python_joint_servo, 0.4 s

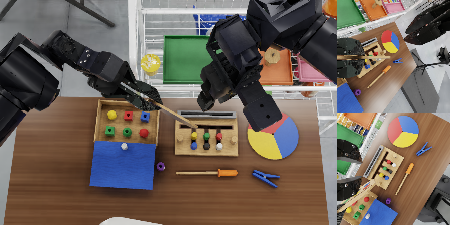R joints -94 -33 89 -79 6 -71 82, 427 -116 262, -3 4 -100, -47 88 5, 28. L joints -57 36 -58 -83 17 0 -79, 441 9 216, -27 -72 -63, -85 49 -20, 6. Camera 148 -12 1070, 31 0 -95, -2 -100 0
right.servo_j([-1.638, -0.579, 1.559, -1.383, 0.107, -1.234, 1.432])
right.gripper.move(0.028)
left.servo_j([-0.989, 0.634, -1.018, -1.444, 0.305, -0.009, -1.376])
left.gripper.move(0.006)

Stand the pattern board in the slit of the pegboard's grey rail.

right.servo_j([-1.622, -0.561, 1.474, -1.656, 0.296, -1.186, 1.435])
left.servo_j([-1.080, 0.489, -1.036, -1.137, 0.287, -0.249, -1.541])
left.gripper.move(0.000)
